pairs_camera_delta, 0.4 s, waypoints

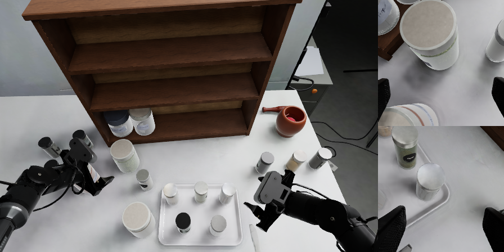R 186 184 624, -44 5 90, 57 -76 32, 75. L -277 128 693, 36 2 93, 71 64 -29, 100. Camera 778, -2 -58 -81

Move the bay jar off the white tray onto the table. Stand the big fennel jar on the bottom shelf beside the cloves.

R: position x=-24 y=-7 z=+32 rotation rx=-9.7 ry=-8.1 rz=-22.7 grip=-1 | L: position x=+14 y=-30 z=+57 rotation rx=-2.4 ry=+15.6 rz=+4.4
